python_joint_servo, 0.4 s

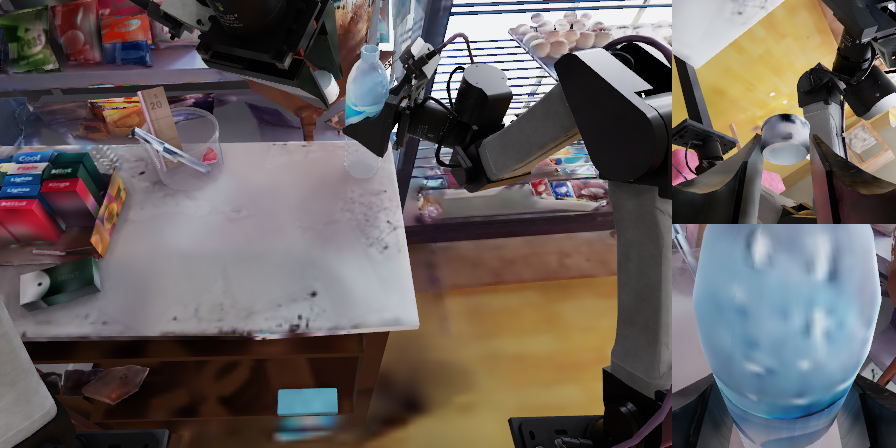R joints 16 128 65 66 -47 2, 484 -45 109, 46 89 3, 89 -46 0, 61. L joints -41 105 126 -85 0 -103, 288 17 300, 33 -27 -90, 81 -41 42, 31. Camera -87 18 546, 62 -3 -78, -3 -100 2
right.servo_j([0.276, 2.238, 1.134, 1.147, -0.820, 0.032])
right.gripper.move(0.061)
left.servo_j([-0.707, 1.838, 2.197, -1.488, -0.008, -1.796])
left.gripper.move(0.031)

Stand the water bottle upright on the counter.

right.servo_j([0.315, 2.174, 1.129, 1.099, -0.636, -0.039])
right.gripper.move(0.020)
left.servo_j([-0.634, 1.805, 2.159, -1.498, 0.029, -1.863])
left.gripper.move(0.000)
